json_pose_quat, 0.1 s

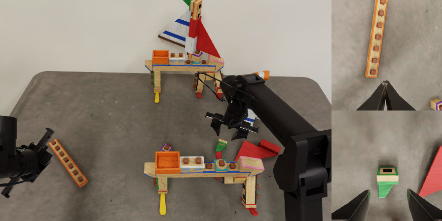R 440 -201 72, 0 1 -100, -38 -93 -1, 44. L 273 321 182, 48 -2 -88, 74 -53 42, 0. Camera 6 11 716, 65 0 -76, 2 -100 1
{"right": {"position": [0.440, -0.201, 0.072], "rotation": [0.007, -0.982, 0.191, 0.003], "gripper": 0.044}, "left": {"position": [0.273, 0.321, 0.182], "rotation": [0.131, 0.847, 0.469, 0.212], "gripper": 0.000}}

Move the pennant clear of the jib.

{"right": {"position": [0.442, -0.201, 0.055], "rotation": [0.008, -0.979, 0.204, -0.002], "gripper": 0.046}}
